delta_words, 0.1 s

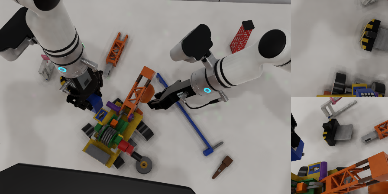R 27 699 276, -61 79 5, 53 37 76, 25. L -114 613 245, 9 99 -7, 53 2 85, 27. Camera 756, 0 93 38, 100 0 0

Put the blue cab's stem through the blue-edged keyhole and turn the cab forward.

R right 0 close 1 L right 10 down 35 near 6 tipaway 2 close 12
